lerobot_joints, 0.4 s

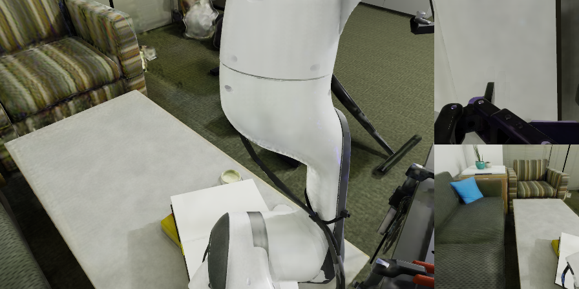R joints 19 67 12 -112 -108 137 84, 405 182 81, 38 -38 -84, -59 61 -54, 89. Camera 236 446 756, 45 -60 -66, -80 -60 0
{"j1.pos": 19.5, "j2.pos": 67.1, "j3.pos": 11.7, "j4.pos": -111.9, "j5.pos": -107.8, "j6.pos": 137.4, "j7.pos": 84.1, "grip.pos": 100}

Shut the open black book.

{"j1.pos": 17.3, "j2.pos": 73.5, "j3.pos": 9.9, "j4.pos": -103.4, "j5.pos": -108.0, "j6.pos": 140.9, "j7.pos": 79.4, "grip.pos": 100}
